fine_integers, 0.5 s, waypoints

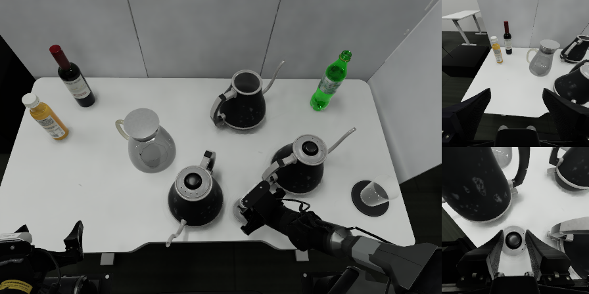R 217 -104 74, 47 44 -76, 71 -70 3, 41. L 113 316 235, 83 7 -55, 8 -100 1, 100. Camera -3 2 850, 45 -4 -89, 0 -100 4
21719,-10391,7352,-25267,-10713,-9479,4149,11268,31625,23457,-27353,-1180,-14699,10021

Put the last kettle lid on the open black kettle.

21549,-10881,6705,-25552,-9927,-9431,4248,11275,31621,23447,-27355,-1179,-14699,10120
